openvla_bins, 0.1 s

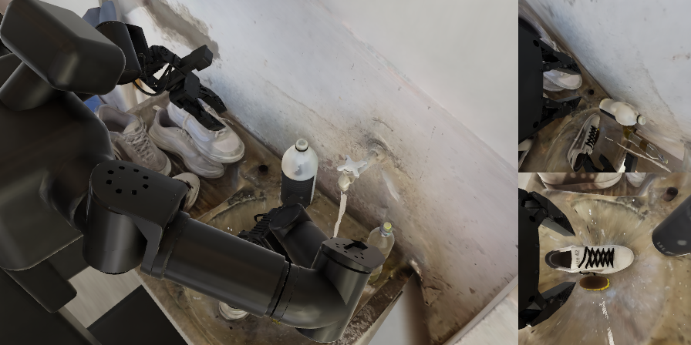R -2 239 1191, -11 51 85, 78 58 -24, 103. L -103 -145 1263, 62 47 63, -4 82 -58, 55. Camera 1137, 0 -58 -82

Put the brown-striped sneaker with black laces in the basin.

129 120 115 128 128 129 254 128 128 128 128 128 128 137
